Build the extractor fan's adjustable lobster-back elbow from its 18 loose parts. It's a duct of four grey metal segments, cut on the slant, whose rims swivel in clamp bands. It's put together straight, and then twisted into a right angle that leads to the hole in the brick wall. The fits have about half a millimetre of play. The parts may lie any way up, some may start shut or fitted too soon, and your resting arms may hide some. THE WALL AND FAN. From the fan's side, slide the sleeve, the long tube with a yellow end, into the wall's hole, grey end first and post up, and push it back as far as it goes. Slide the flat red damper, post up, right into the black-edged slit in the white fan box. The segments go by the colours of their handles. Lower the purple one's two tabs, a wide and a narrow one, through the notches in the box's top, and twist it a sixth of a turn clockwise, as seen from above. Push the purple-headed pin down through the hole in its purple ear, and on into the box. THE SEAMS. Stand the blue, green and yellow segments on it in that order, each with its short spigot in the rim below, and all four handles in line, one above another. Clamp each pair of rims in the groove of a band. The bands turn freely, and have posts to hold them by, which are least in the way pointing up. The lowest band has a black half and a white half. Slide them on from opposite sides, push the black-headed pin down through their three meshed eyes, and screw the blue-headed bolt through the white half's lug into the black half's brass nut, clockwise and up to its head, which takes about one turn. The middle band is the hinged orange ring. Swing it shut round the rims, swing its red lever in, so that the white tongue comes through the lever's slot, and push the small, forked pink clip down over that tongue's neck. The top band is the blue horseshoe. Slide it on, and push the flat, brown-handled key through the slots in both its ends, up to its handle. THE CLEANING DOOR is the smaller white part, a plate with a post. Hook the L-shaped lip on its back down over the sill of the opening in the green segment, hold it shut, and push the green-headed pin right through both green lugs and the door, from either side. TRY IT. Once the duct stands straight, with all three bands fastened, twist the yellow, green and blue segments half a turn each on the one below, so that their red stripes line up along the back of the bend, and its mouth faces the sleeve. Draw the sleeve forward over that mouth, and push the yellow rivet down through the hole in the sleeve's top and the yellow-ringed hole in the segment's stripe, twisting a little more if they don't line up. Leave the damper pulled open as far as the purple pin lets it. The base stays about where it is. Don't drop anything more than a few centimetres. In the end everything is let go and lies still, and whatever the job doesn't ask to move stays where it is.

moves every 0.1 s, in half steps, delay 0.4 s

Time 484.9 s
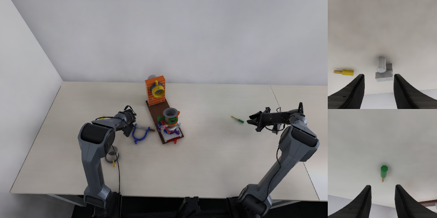C555 R617722382447575539441500419028 L420722372436575518469496405033

hold
hold
R489512510 L487514501500500500491
R479524515501498498500 L476524501500500500491
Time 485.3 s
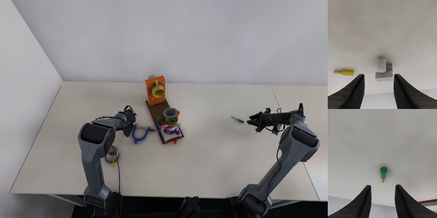C555 R617723382447575540439500421028 L420722372436575518469496405031

R475528517 L473528501
R471532515 L473528504
R474530514 L478524507
R478526512 L483520508
R483520508 L490514505
R486518507 L490512505
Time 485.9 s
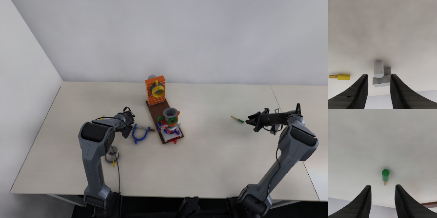C555 R615725384448575541438500421028 L417726372435574518468494405025

R484518506 L488512504
R483520508 L485514505
R483520508 L487514506
R484518506 L490512505
